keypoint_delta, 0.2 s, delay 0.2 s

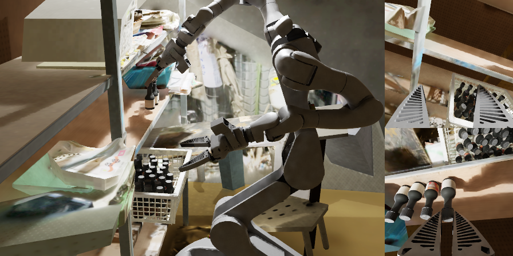R -197 513 2005, -61 77 19, -29 0 -96, 26. L -35 650 1481, -91 39 14, 2 -31 95, 119. Camera 652, 0 34 94, 100 0 0

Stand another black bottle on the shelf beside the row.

R491507507495500489502500511 L500500500500501496500499504
